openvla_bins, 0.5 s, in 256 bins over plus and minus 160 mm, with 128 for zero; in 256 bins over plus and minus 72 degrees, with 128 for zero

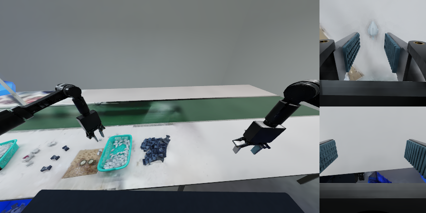R 448 244 479, 0 83 55, 100 3 -4, 84. L -425 219 631, 0 84 54, 48 -47 74, 35. Base. Camera 559, -1 -84 -54

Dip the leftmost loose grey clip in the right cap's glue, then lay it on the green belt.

128 128 128 128 128 128 255 128 139 135 128 125 126 96 128 128 128
